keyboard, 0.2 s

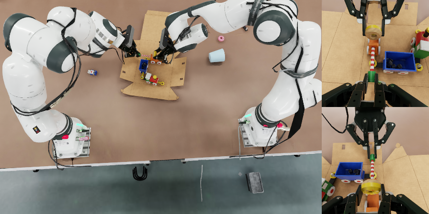R -45 1061 671, -69 72 8, 13 1 99, 40. L -158 1076 685, 56 82 -7, -12 0 -99, 16. Camera 1139, -1 95 31, 100 1 0

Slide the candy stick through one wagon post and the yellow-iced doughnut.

R> f6 L> a1 f2 w1 x16
